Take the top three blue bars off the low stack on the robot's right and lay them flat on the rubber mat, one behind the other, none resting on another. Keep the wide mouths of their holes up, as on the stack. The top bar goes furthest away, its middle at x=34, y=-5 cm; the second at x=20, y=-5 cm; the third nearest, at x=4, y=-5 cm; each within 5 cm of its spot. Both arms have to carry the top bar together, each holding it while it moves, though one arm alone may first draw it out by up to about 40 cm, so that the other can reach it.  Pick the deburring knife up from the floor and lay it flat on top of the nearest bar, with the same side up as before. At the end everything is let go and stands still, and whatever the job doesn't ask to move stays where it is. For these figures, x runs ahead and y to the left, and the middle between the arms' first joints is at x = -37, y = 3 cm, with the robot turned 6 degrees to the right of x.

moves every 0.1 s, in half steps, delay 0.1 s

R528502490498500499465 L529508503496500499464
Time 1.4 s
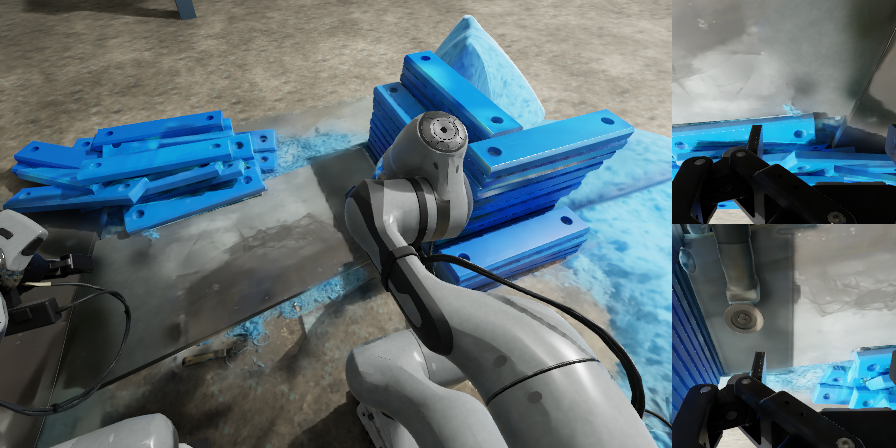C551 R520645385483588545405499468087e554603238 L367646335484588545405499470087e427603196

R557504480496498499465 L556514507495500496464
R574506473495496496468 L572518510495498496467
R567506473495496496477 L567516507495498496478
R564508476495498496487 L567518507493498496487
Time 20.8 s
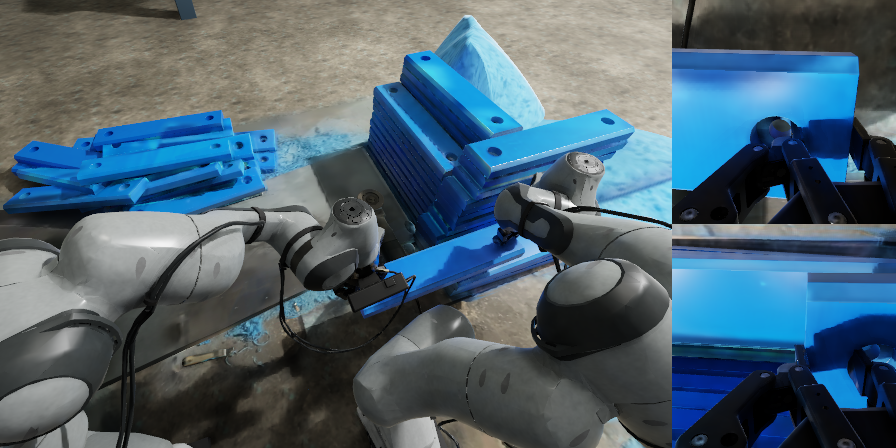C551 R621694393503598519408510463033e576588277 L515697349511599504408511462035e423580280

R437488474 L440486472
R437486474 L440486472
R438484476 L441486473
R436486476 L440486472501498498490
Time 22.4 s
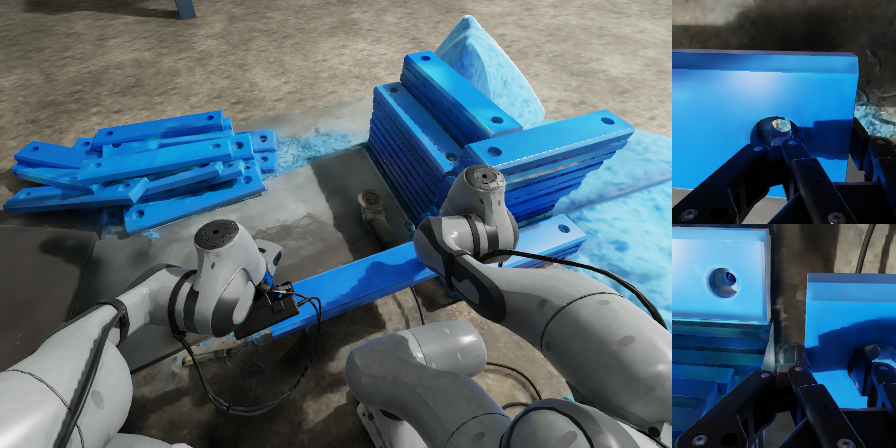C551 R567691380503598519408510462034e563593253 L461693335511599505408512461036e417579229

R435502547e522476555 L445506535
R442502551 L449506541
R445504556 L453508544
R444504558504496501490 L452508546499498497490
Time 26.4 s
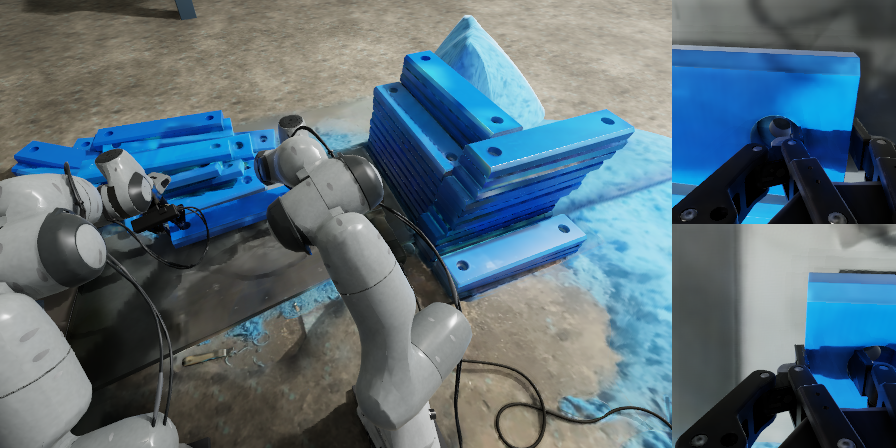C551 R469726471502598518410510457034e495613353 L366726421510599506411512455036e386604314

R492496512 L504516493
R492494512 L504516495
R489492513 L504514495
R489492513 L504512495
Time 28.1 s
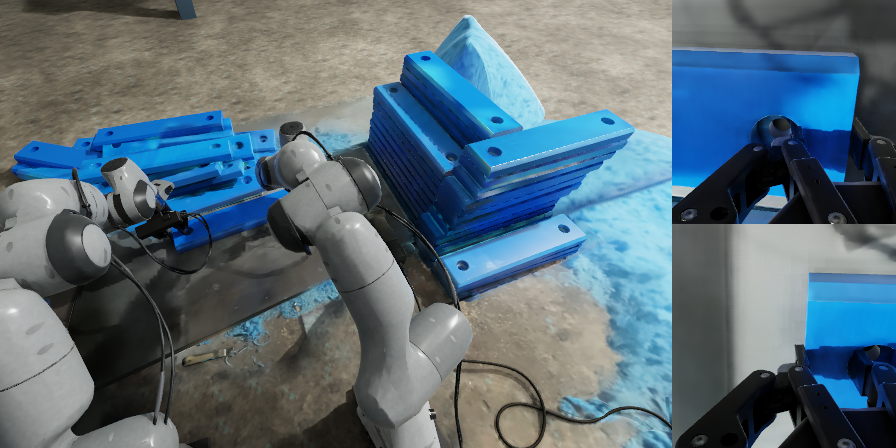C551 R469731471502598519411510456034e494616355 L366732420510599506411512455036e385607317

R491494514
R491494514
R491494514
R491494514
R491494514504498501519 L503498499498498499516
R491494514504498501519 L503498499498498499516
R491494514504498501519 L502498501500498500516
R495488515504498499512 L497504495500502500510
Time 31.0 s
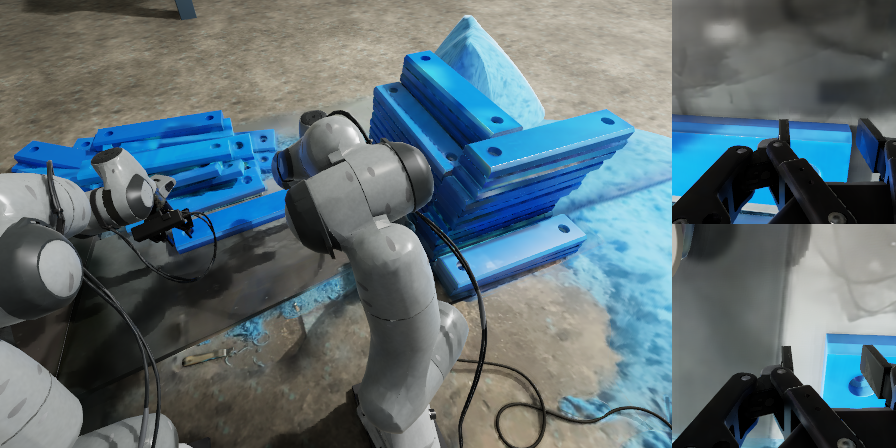C551 R488708450501598520410510457053e509589335 L383710401511599505411512456052e395586296

R550490449 L545486458
R550492447 L544486455
R550492449 L544488455
R552492449499500497500 L544486455
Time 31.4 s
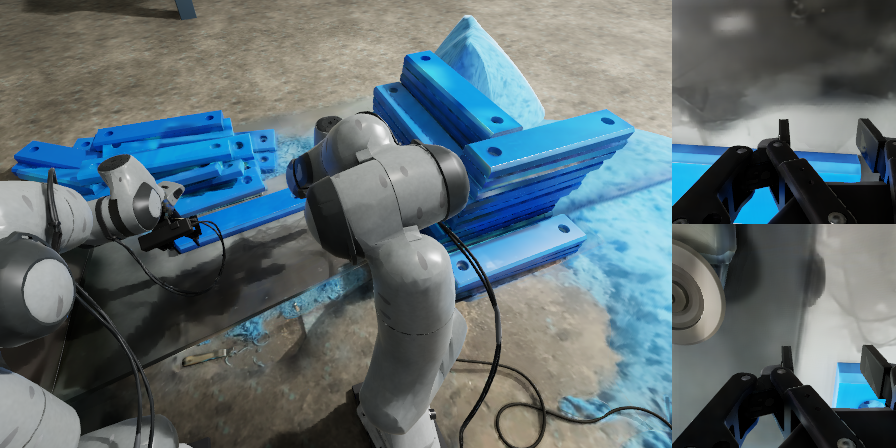C551 R498705441501598521410510458053e518583328 L392707392511599505411512457052e400581287

R550492449 L546486456500502500500
R547492450498502499500 L545486458
R549490451 L543486457
R552490449 L544486455
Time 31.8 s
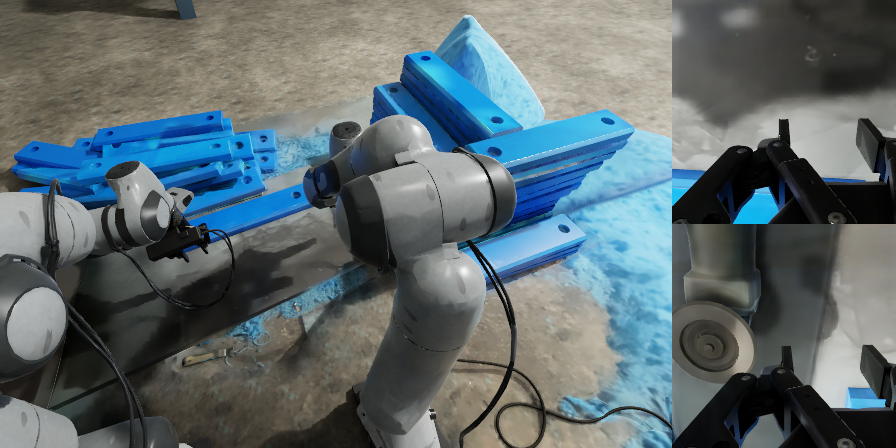C551 R508703431502598520409510459053e528578320 L401704383511599504410511458052e405578279

R550490449 L544486455503500499500
R550490449500502500500 L546486456
R550490449 L544486455500502500500
R550492449 L543488457
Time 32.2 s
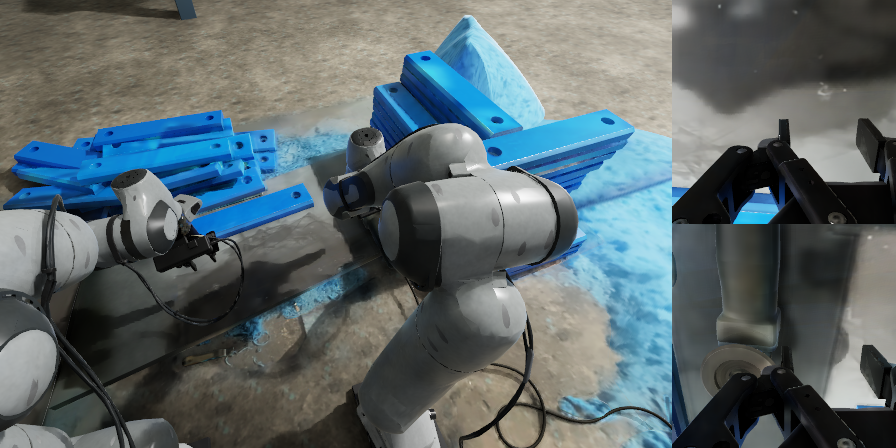C551 R517700423502598520409510460053e539576312 L409702375511599505410512458052e409576270

R550490449 L543486457
R552490449 L542486454
R549490451499502497500 L544486453503500499500
R550490449 L546486456
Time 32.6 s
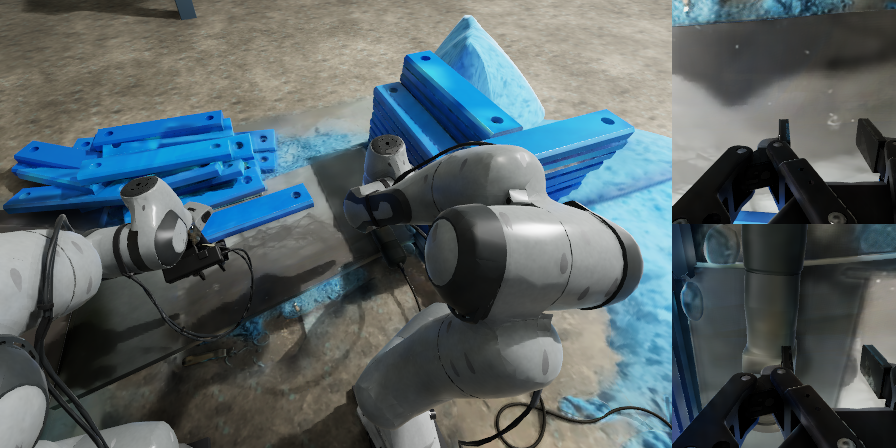C551 R529698412502598520409510460053e552576299 L419699366511599505409512459052e413575259

R550490449 L544488453500502500500
R550490449 L542488454
R550490449500500500500 L545486458
R550490449 L547488458
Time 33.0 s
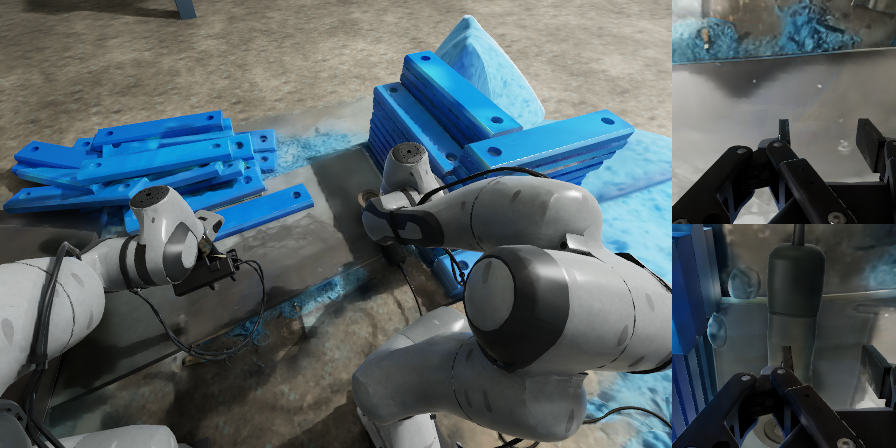C551 R539696402502598520408510461053e560579285 L428696357511599505409512461052e415575248

R549490451 L549488459501502498500
R551490451498502499500 L549490463
R552490449 L551490464
R551490451 L553492466
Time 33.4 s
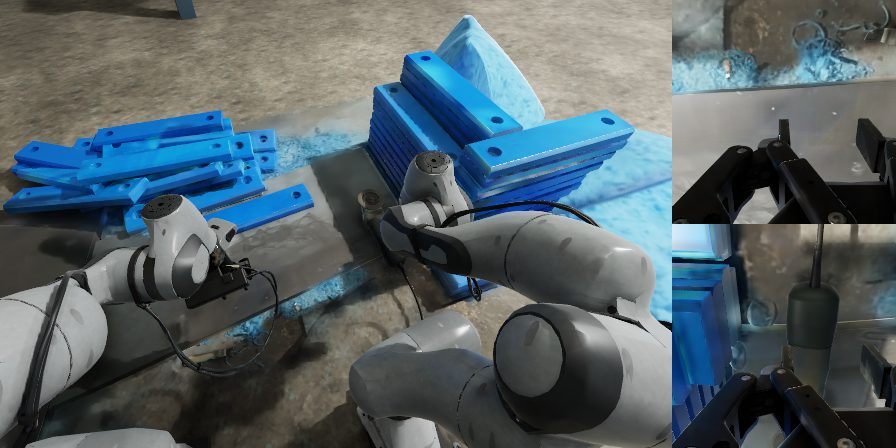C551 R550693393503598520408510463053e564584271 L438694349511599505408512462052e417576239

R554492454 L554492469
R558494457 L557494474500502500500
R556494461498502499500 L557496478
R561494467 L558496483
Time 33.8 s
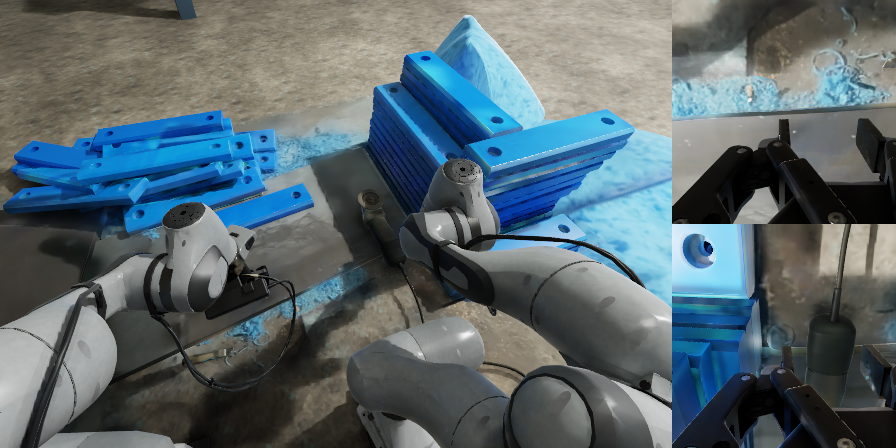C551 R561691384503598520407510463053e564591258 L450692343511599505408512463052e417578235

R565498472 L559496485
R566500477 L561498488
R566500485 L563502495
R569502495 L563504501
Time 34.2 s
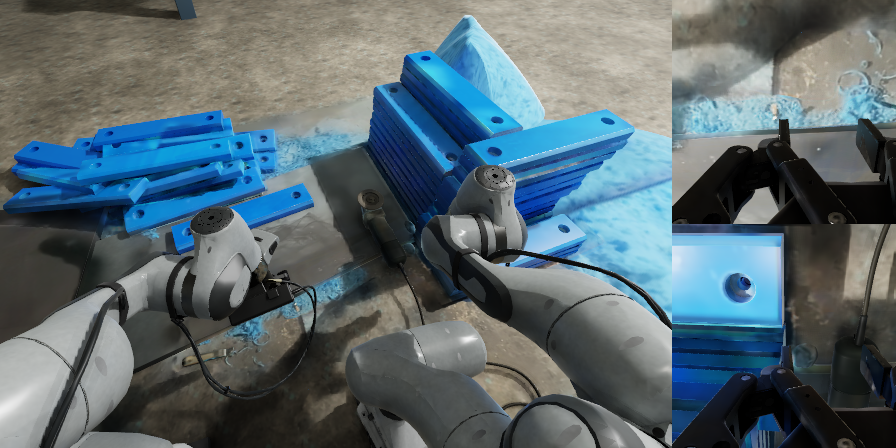C551 R574690379503598520407510464053e563594252 L462692340511599505408512463052e418578235

R570504499 L562504503
R569508507 L561504507
R567508515 L560506510
R566510517 L561508513
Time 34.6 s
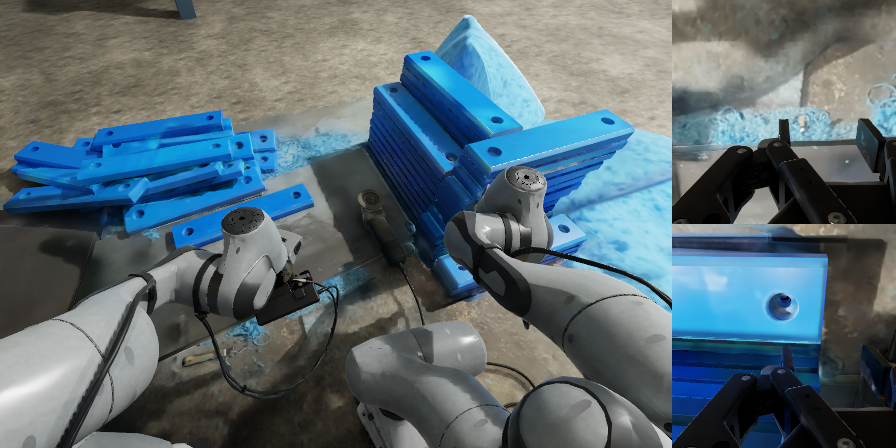C551 R589691380503598520407510464053e564593254 L475692341511599504408512463052e419577241

R565510521 L558510516
R564512522 L557510520
R564510524 L557510520
R563510526 L558510523
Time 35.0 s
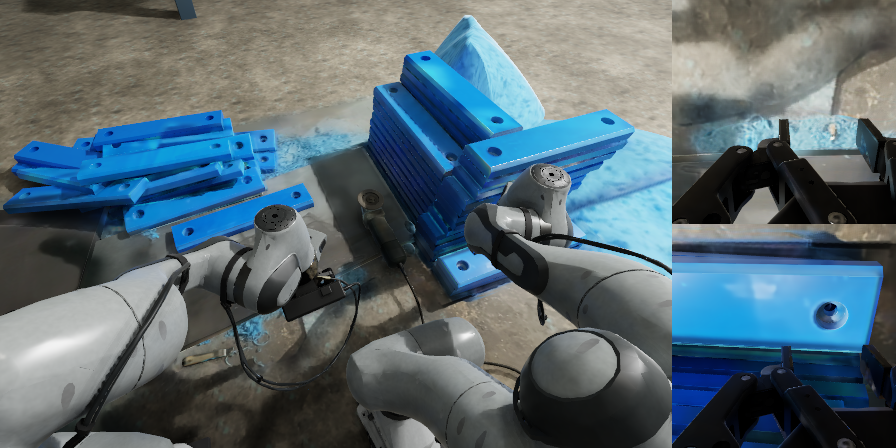C551 R602692384503598520407510464053e568589263 L487694344511599504408512463052e421576252

R563512526 L558510523
R564512524 L558510523
R563510526 L556510522
R566510525 L557510524
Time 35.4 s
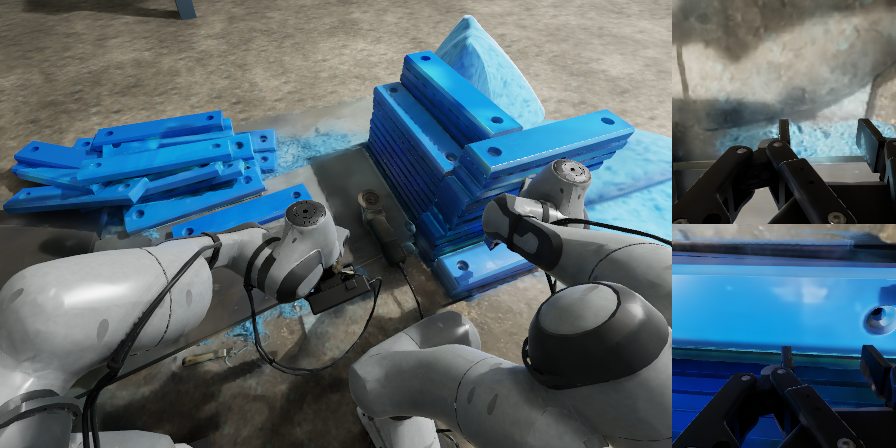C551 R614694388503598520407510464053e572588272 L498696348511599504408512463052e422576264

R566510525 L556510522
R563510526 L558512523
R565510527 L558510521
R564510524 L557510520
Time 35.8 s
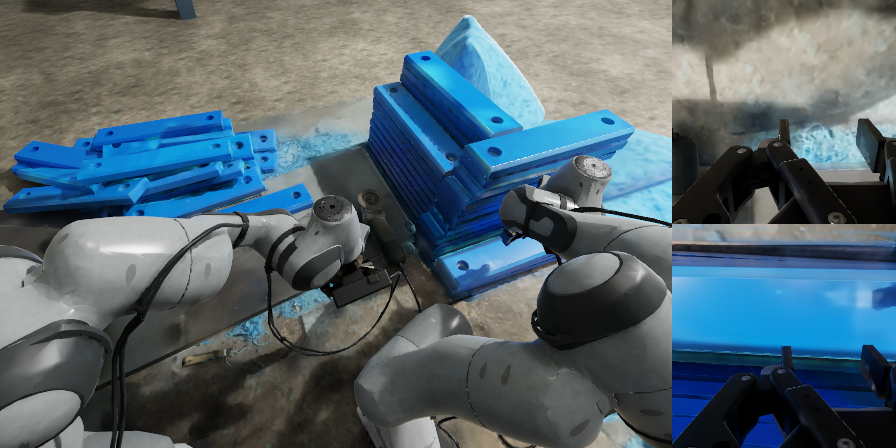C551 R629696394503598520407510464053e579589281 L511698353512599505408513463052e422580280

R564510524 L556510522
R564510524 L558510523
R564510524 L558510521
R566510525 L556510522
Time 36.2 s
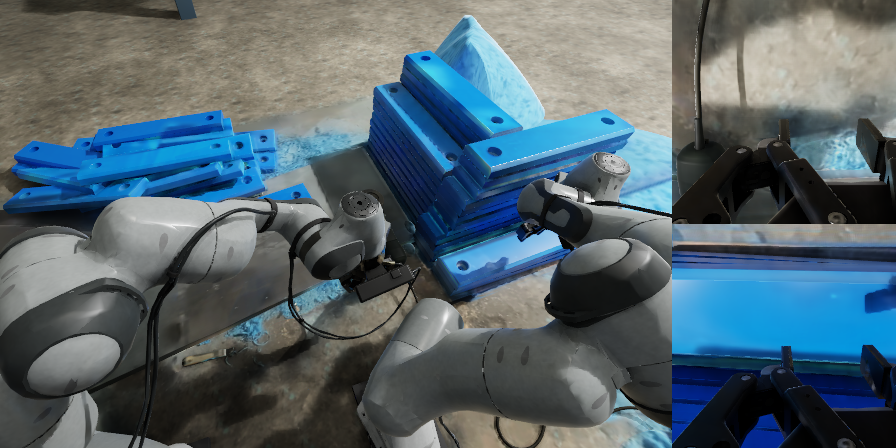C551 R642698399503598520407510464053e586593288 L523700357512599504408513463052e426586292

R566510525 L556510522
R566508525 L557508520
R564508522 L558510521
R566508523 L558510523
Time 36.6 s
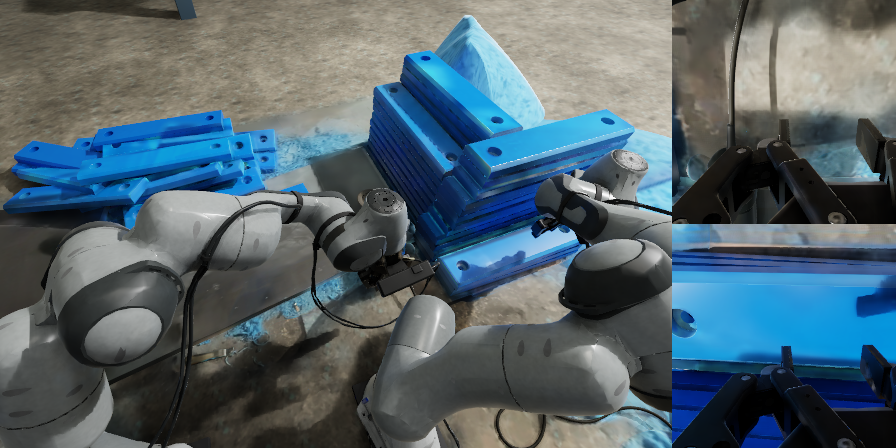C551 R655700404503598520407510464053e595600293 L535702361512599504408512463052e432593301

R564508524 L558510523
R565508527 L558510523
R567506526 L558508523
R566506525 L558510521
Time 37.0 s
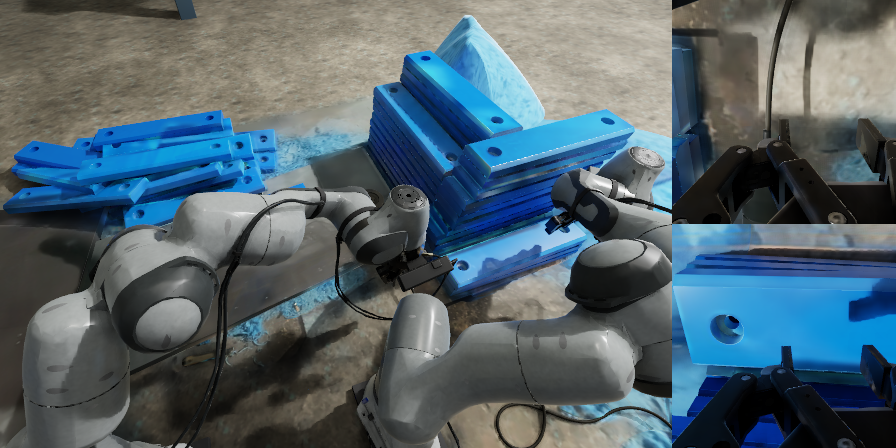C551 R668702409503598520407510464053e602609299 L547704365512599504408512463052e440602306

R565510527 L557512520
R565510527 L556512522
R559508525 L548510521
R551510525 L545514518
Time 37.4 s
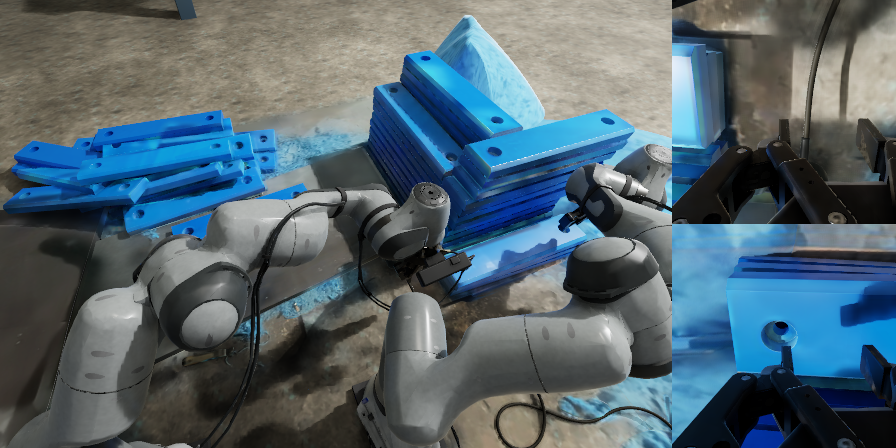C551 R681705414503598520407510464053e608619307 L558707369511599504408512463052e448611310

R541510522 L537512516
R536510520 L533512515
R522504511 L518506508
R516502509 L515506507
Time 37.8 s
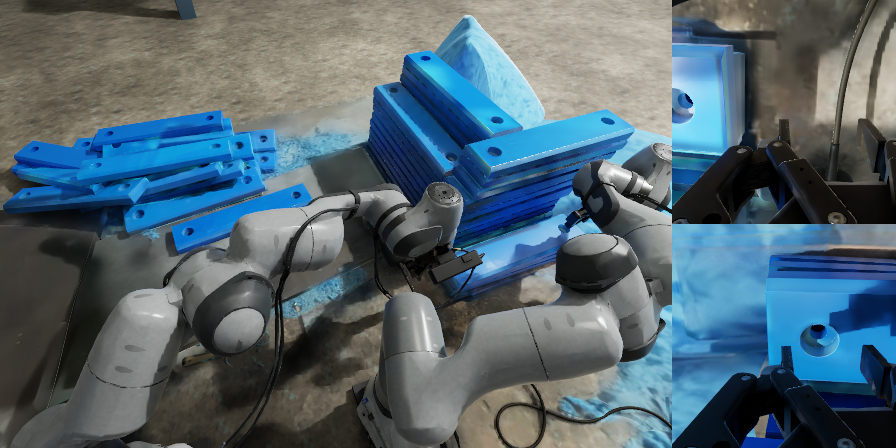C551 R689708419503598520407510464053e610627315 L565709372511599504408512462052e455620311

R516502509 L515506507
R518506510 L518508508
R516506509 L515508505
R512502508 L511504504
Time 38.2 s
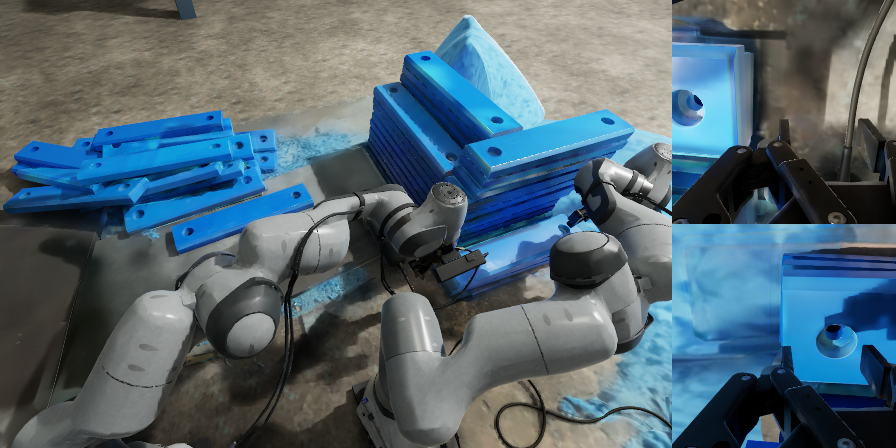C551 R692709421503598519407510464053e610631319 L568711374511599504408512462052e458624311

R513500506 L511502504
R512502508 L513504504
R511502506 L511504504
R507500504 L508502502
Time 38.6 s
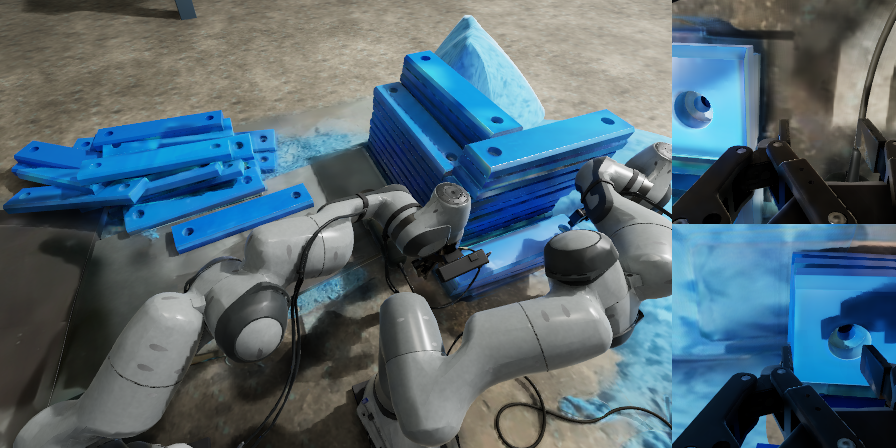C551 R694710422503598519407510464053e610633321 L570712374511599504408512462052e460627311

R502496501 L502500501
R501496498
R501496498
R501496498
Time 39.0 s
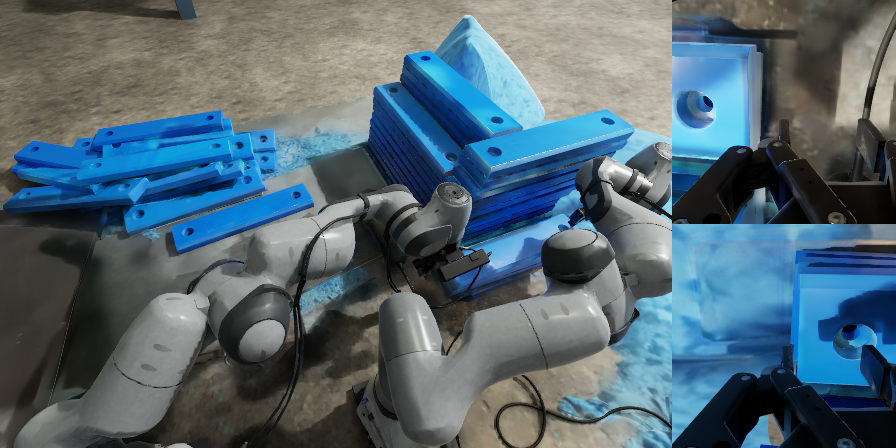C551 R695711423503598519407510464053e610635323 L571712375511599504408512462052e461629310

R501496498
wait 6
R501522504
R502542507500502500500
R503548509
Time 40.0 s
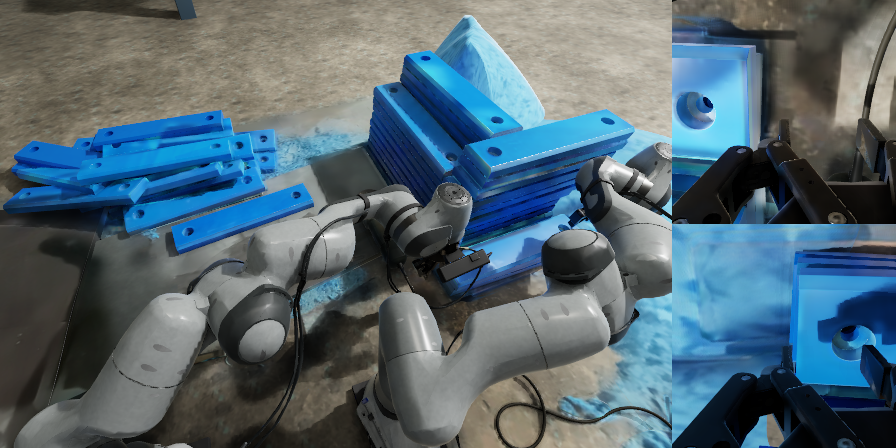C551 R694712422502598519407509464053e610635323 L571712375511599504408512463052e461629310

R505534510
R505522506
R505524506
R505520506501502498460
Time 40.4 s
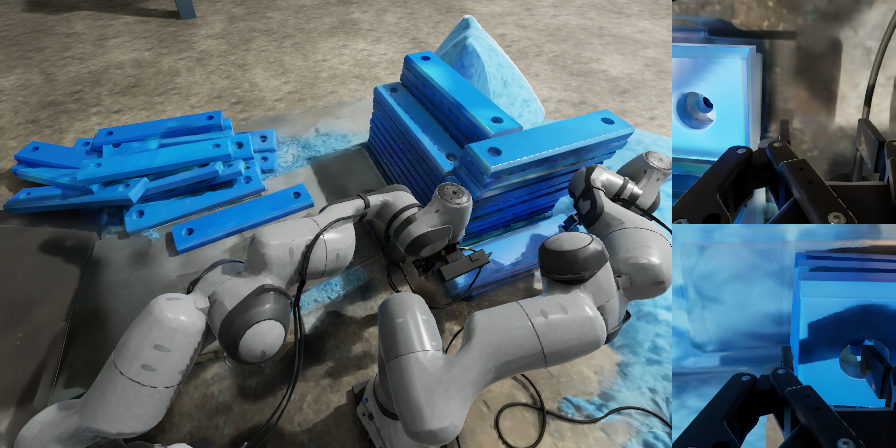C551 R695718424503598519407509464053e611639324 L571712375511599504408512463052e461629310

R505508506501502498460
R501498503501500498460
R500500500500500500461
R498502499500500500467
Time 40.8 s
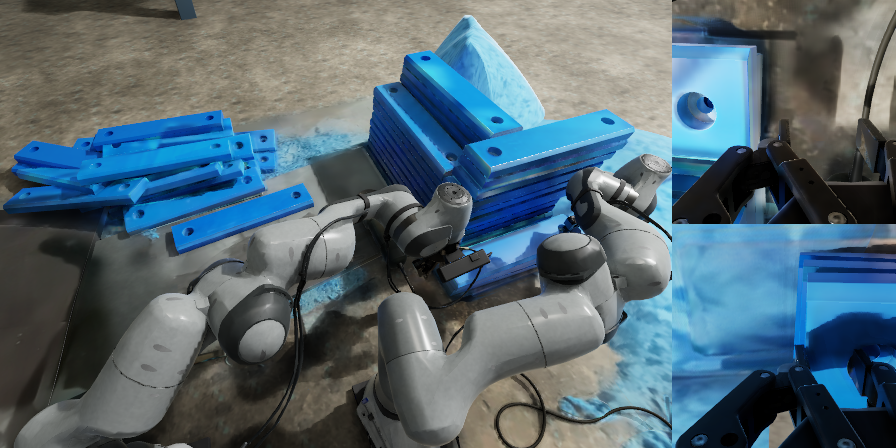C551 R695721424504598520407510465033e611640325 L571712375511599504408512463052e461629310

R498502499500500500467
R498502499500500500467
hold
hold
hold
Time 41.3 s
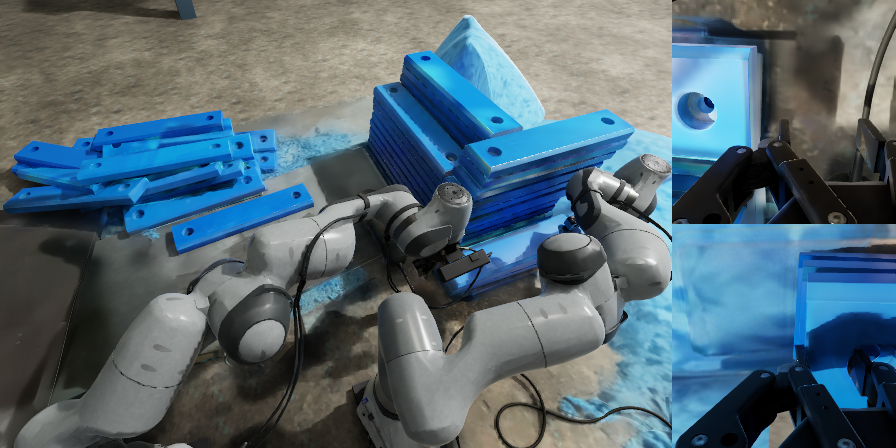C551 R695721424504598520407510465033e611640325 L571712375511599504408512463052e461629310

hold
R500498500
R500494500
R490490497
R483486493
R469486486
R463486484
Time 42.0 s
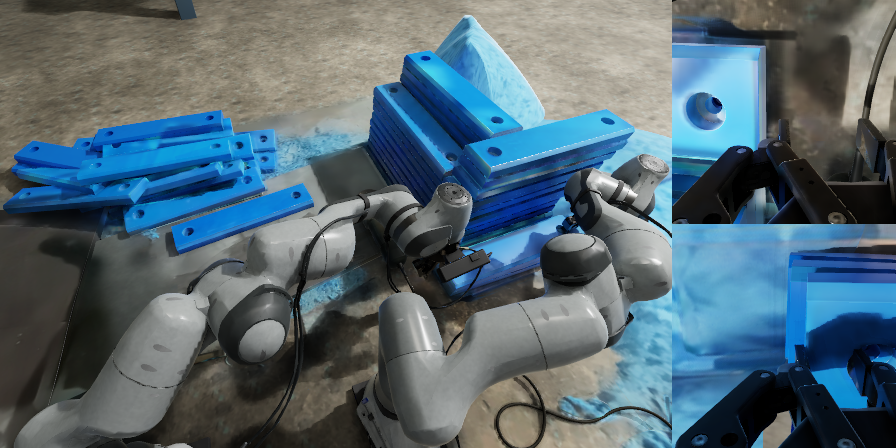C551 R693721424503598519407510465033e611638323 L571712375511599504408512463052e461629310

R459488485
R462488486
R469488490
R487488496
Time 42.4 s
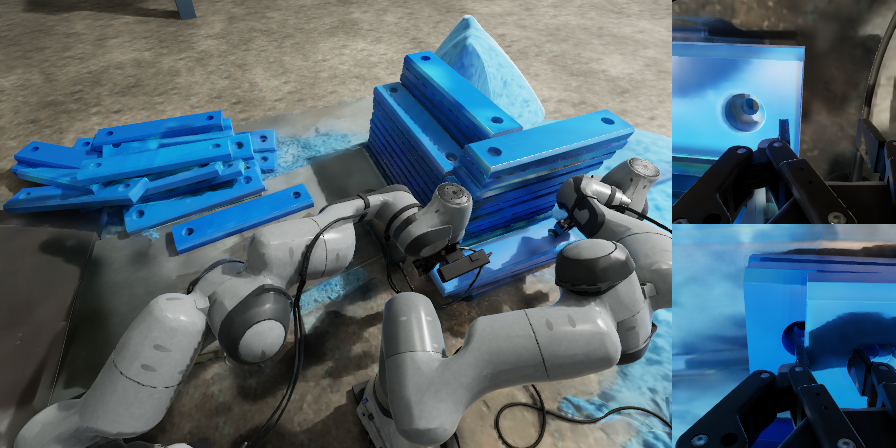C551 R684721419503598519407510465033e611631314 L571712375511599504408512463052e461629310

R490488497
R492488499
R486488498
R488488498
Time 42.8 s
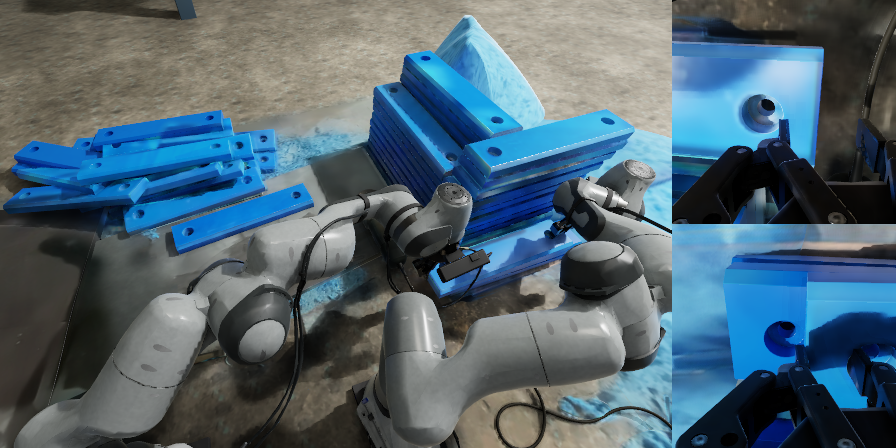C551 R681721418503598519407510465033e611628311 L571712375511599504408512463052e461629310

R490488497
R490488497
R490488499
R496488501
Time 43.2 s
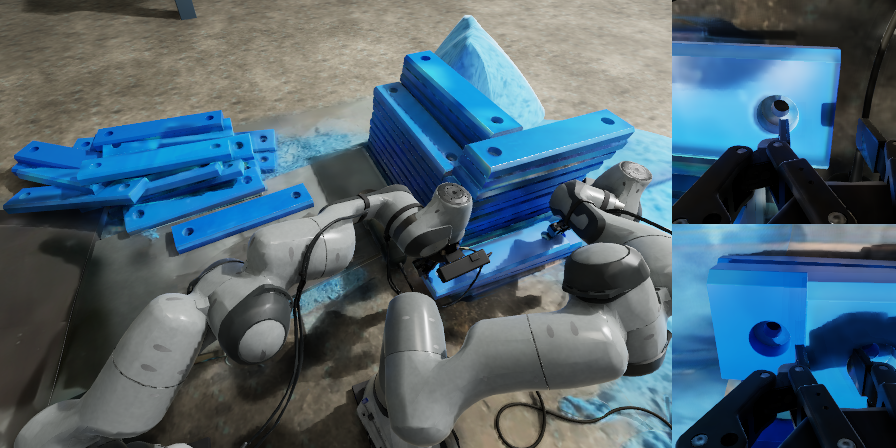C551 R678720417503598519407510465033e611626309 L571712375511599504408512463052e461629310

R501488504
R505488504
R505488504
R505488506
R505490504
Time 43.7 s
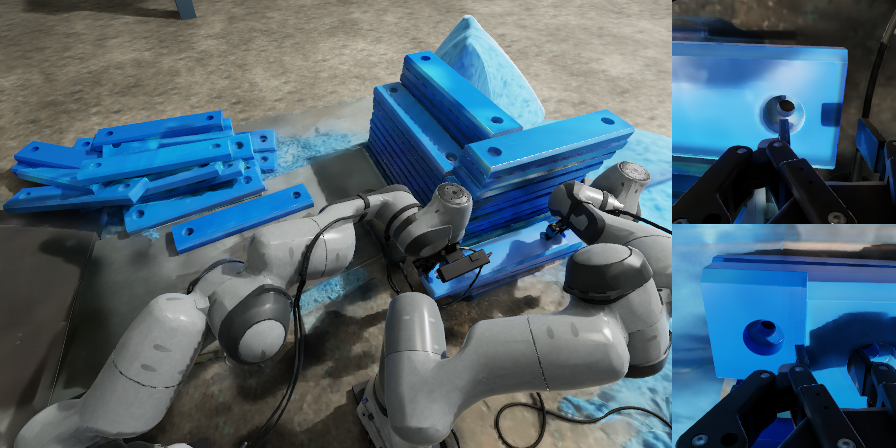C551 R677720417503598519407510465033e610625308 L571712375511599504408512463052e461629310

R508492502
R506496502
R503498503
hold
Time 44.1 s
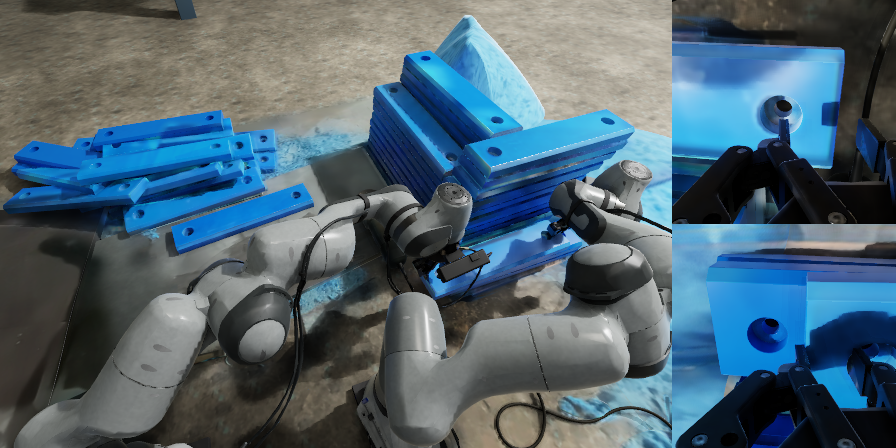C551 R678719417503598519407510465033e610625308 L571712375511599504408512463052e461629310

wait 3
L502522501
L506544502500504500500
L508550502
L507536504
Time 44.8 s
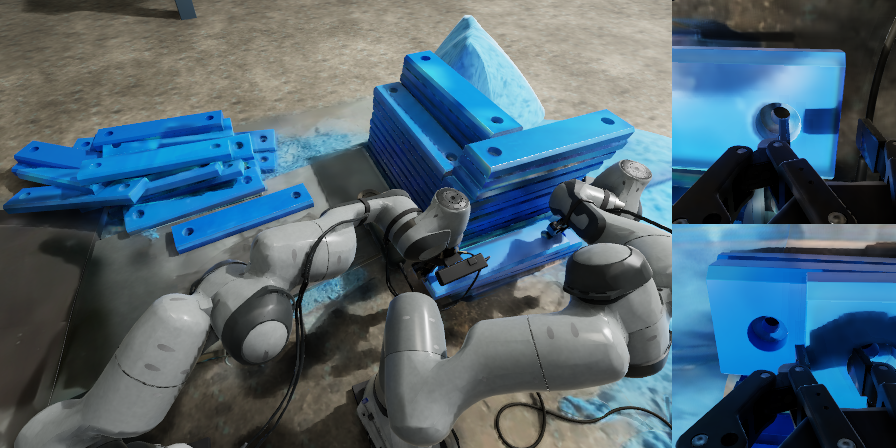C551 R678719417503598519407510465033e610625308 L571718374511599504407512464052e462631311

L503520505
L503522503
L504518501500500500460
L503506503500500500460
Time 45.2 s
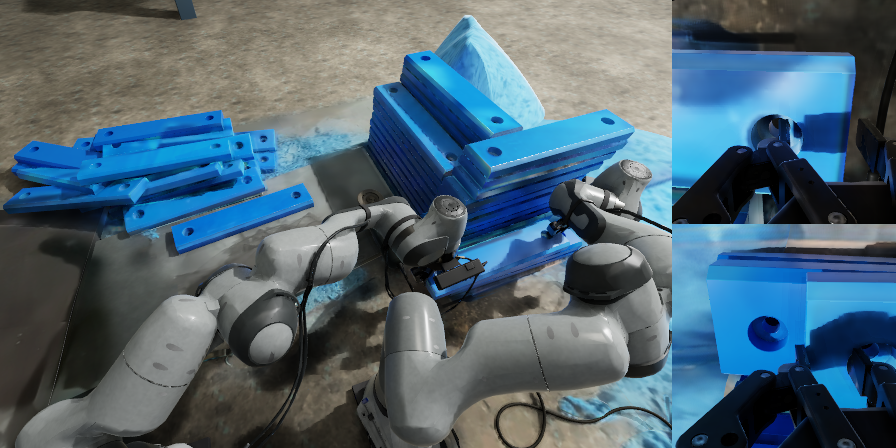C551 R678719417503598520407510465033e610625308 L571722375511599504407512464052e463634311

L501496503502500501460
L500498500502500501461
L502500501500500500465
L502500501500500500465
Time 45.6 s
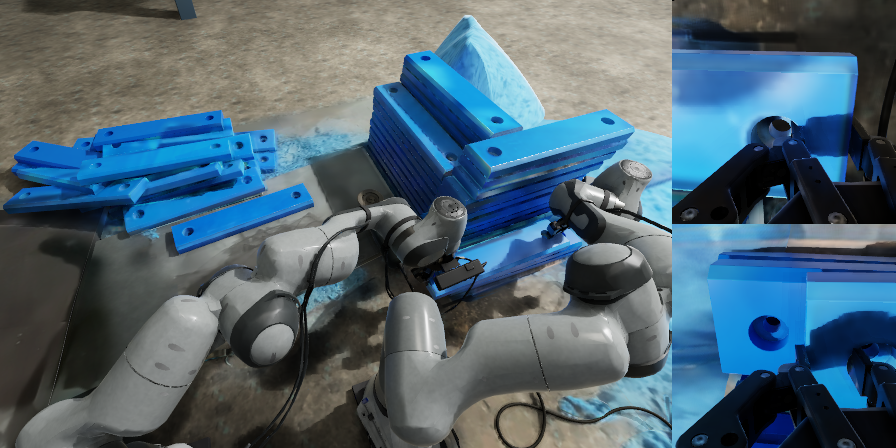C551 R678719417504598520407510465033e610625308 L572723375511599504407512464035e463635311

L502500501500500500465
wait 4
R501496498 L502492501
R501492498 L502486501
R497480495 L499470496
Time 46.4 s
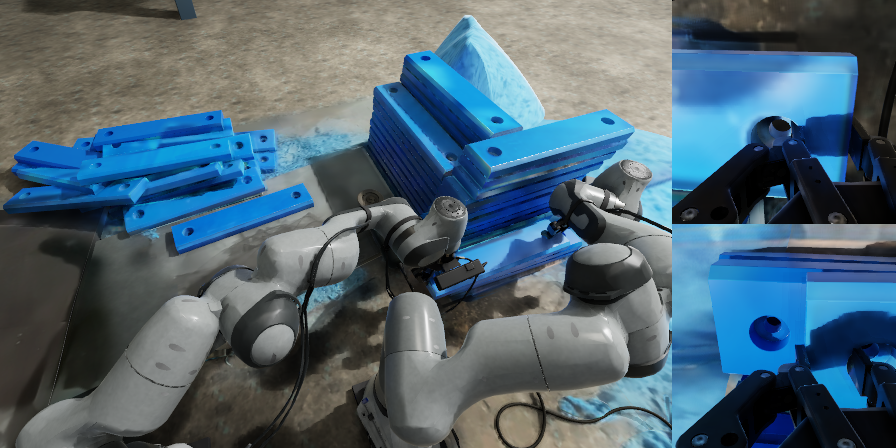C551 R678719417504598520407511465033e610625308 L572723375511599504407512464035e463635311

R492468491 L494452492
R482450484 L484434484
R476442478 L475428479
R483464482 L483452486
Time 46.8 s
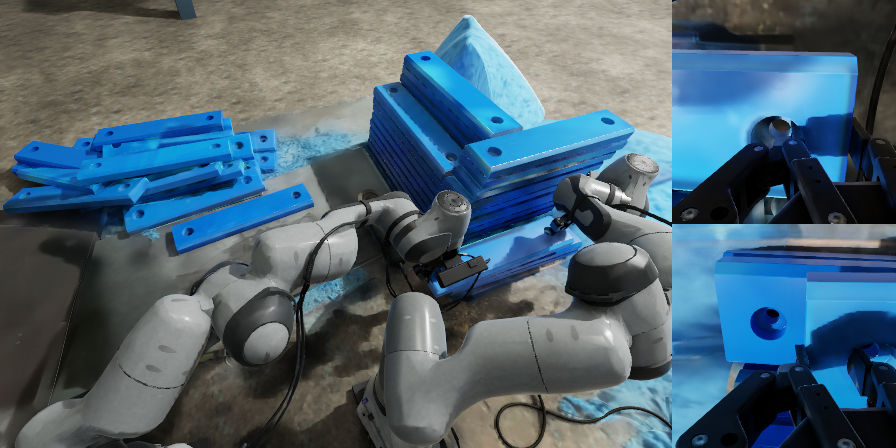C551 R677712416504598520407511465033e609621306 L570715373511599504407511464035e462630310

R492490491 L494480494
R501508498 L502498501
L501494503
R498494499 L499486504
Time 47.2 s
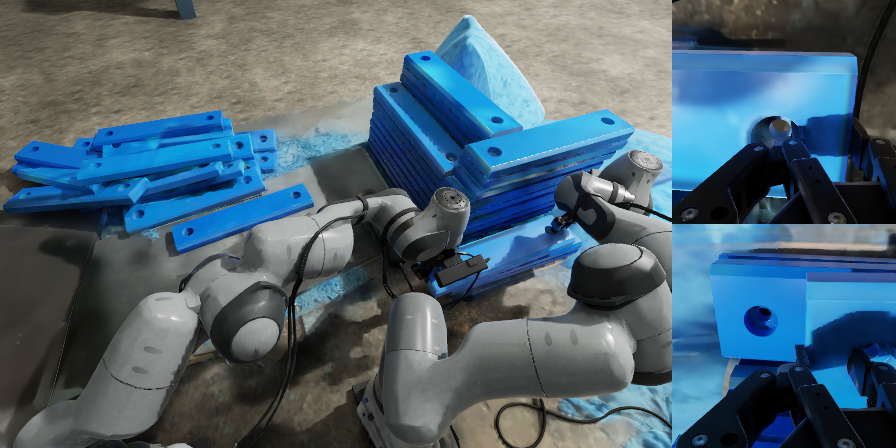C551 R675709414504598520407511465033e608618304 L569713372511599504407511464035e459625310

R498496499 L499486502
L499490502
L500494500
L502496501
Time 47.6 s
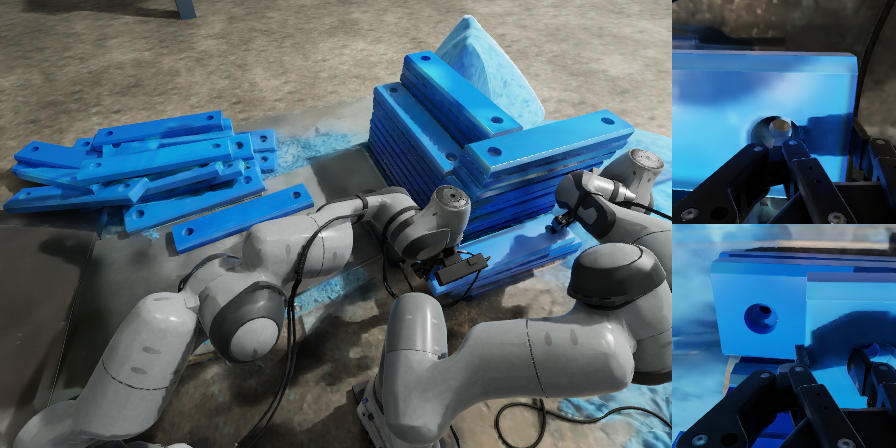C551 R675708414504598520407511465033e608618304 L569712372511599504407511464035e459624310

L502496501
hold
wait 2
R472496489 L474494490
R445490476 L447488477
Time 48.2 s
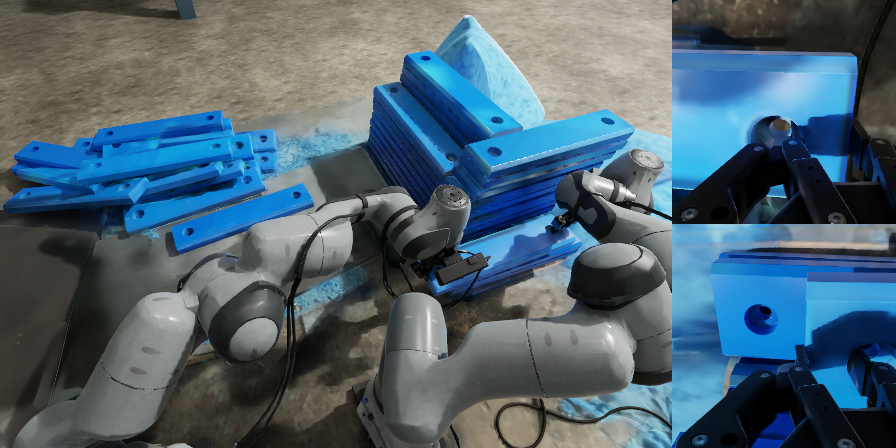C551 R675709414504598520407510465033e607617303 L568711372511599504407512464035e458622310

R426484468 L428484469
R429482465 L431484468
R436484469 L439490468
R434486471 L437490467500498500490
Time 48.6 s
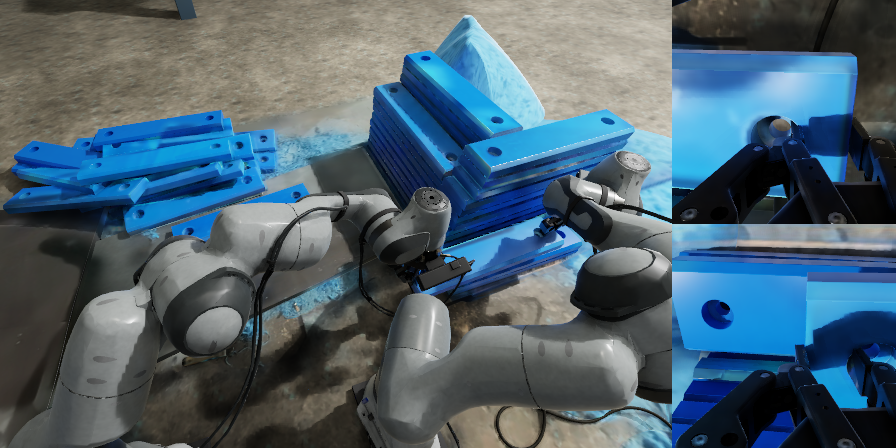C551 R662706409504598520407510465033e603609296 L555708366511599504407512464035e448608307

R432484470 L434486469
R432484470500498500490 L434486469
R434484471 L434488469
R434484471 L434488469
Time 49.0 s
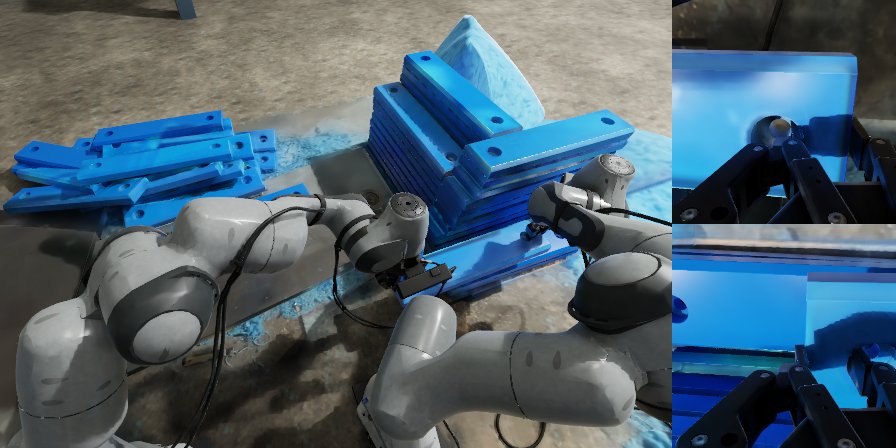C551 R648703403503598520407510464033e596602289 L542705360511599504408511463035e439597301

R432482468 L434486471
R434482469 L436486471
R434484469 L436488469501498498490
R434484471 L436488469
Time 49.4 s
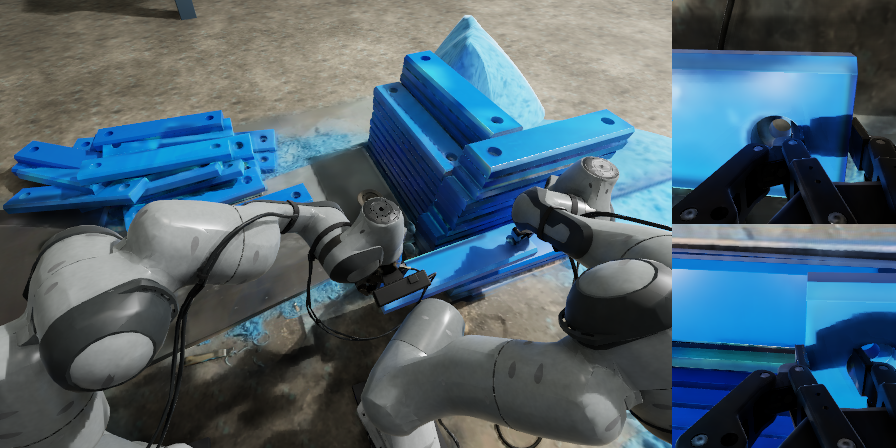C551 R635700398503598520407511464033e588595282 L529703354511599504408512463035e431588292

R432484470 L434486471
R434482469 L436484471
R434484469 L436486469
R436484471 L438486470
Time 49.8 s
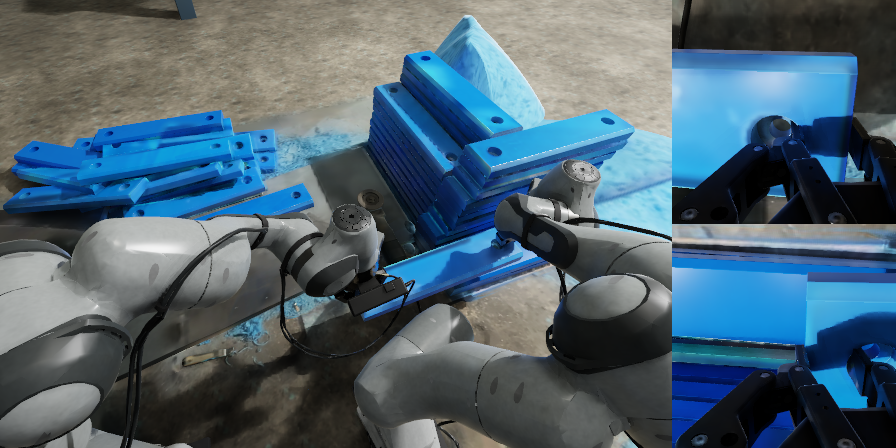C551 R621698392503598520408511463033e580591275 L516700348511599505408512462035e425580280

R433484473 L436486471
R434482471500500500490 L438484470
R436482469 L439486468
R436482469 L438484470
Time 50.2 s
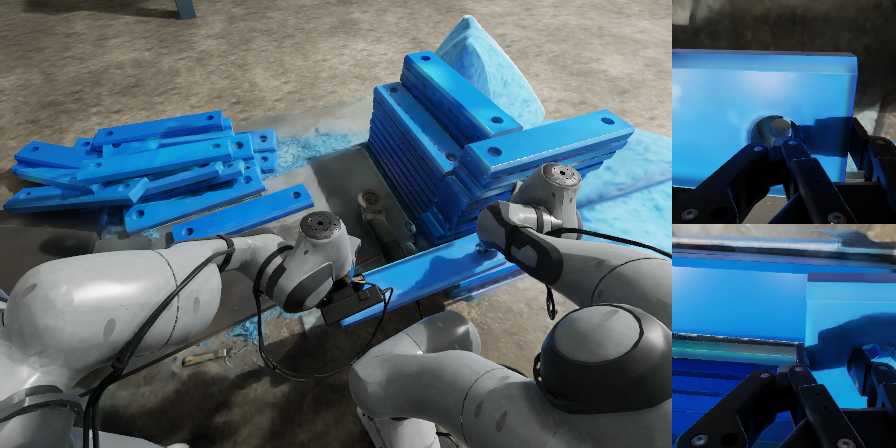C551 R608695387503598520408511463033e574591266 L502697342511599505408512462035e422576264

R434482471 L436484471
R434482471 L436484469
R433484474 L438488472498498499490
R432486476500498500490 L436488476
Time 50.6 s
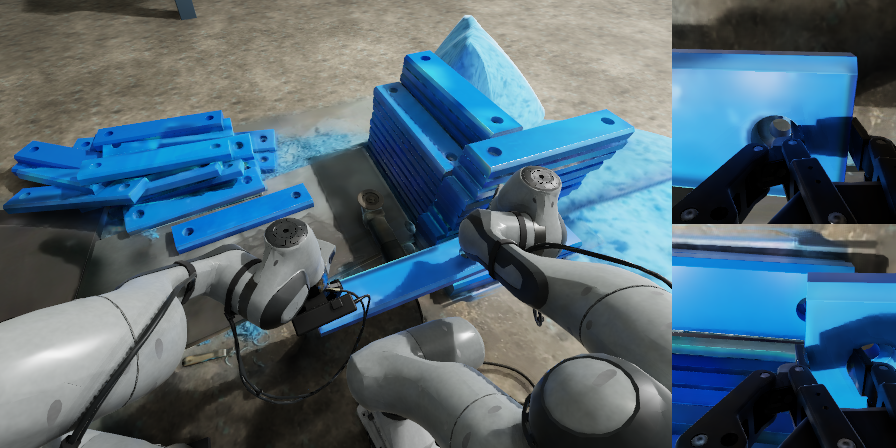C551 R594692381503598520408510463033e569594257 L489694336511599505408512462035e418576248

R431486480 L436490478
R429488486 L433492485
R427492492 L432494491
R425494497 L430496495
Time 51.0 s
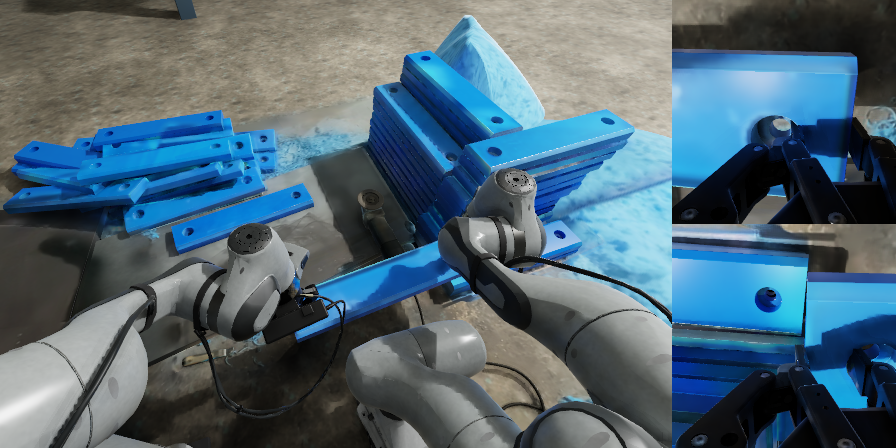C551 R580691378503598520408511462033e566597250 L475693333511599505409512461035e414577236

R427496506 L432498502
R431498514 L434502509500498500490
R431500520 L435504513
R456500513 L462502507
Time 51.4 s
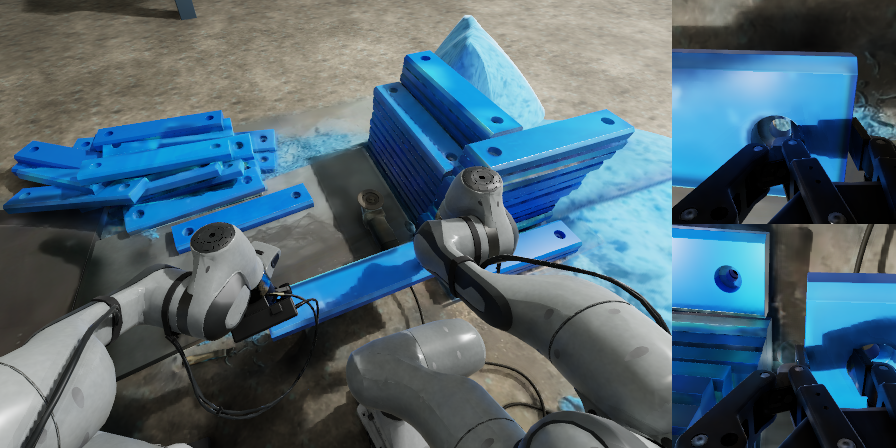C551 R565691380503598520408511461033e566596251 L461693334511599506409512461035e412578230

R460502519500500500490 L464504514
R454506527e516480543 L459508523
R431510539500498500490e519468565 L437512533498498499490
R456506526 L462508520
